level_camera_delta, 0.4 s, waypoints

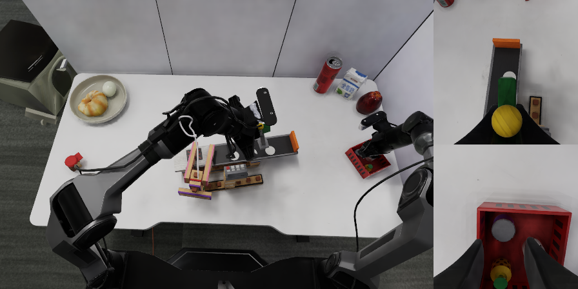R 470 788 342, -8 98 16, 88 0 48, 31. L 87 567 292, 51 82 24, 25 13 -96, 10. Camera 859, -1 91 42, 100 1 0

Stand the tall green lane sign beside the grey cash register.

R500500500500500500499 L514584473485509517490
